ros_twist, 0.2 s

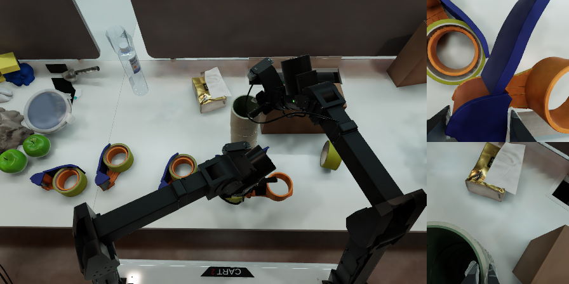R 474 -96 236, 54 43 -72, 63 -77 1, 8. L 246 -58 159, 30 -23 -93, 1 -97 24, 41. Camera -2 5 852, 48 3 -88, 2 -100 -3

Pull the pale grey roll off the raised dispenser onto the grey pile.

right_twist: {linear: {x: -0.002, y: -0.002, z: 0.004}, angular: {x: 0.00, y: 0.00, z: 0.00}}
right_gripper: {position: 0.000}
left_twist: {linear: {x: 0.000, y: 0.000, z: 0.000}, angular: {x: 0.00, y: 0.00, z: 0.00}}
left_gripper: {position: 0.000}
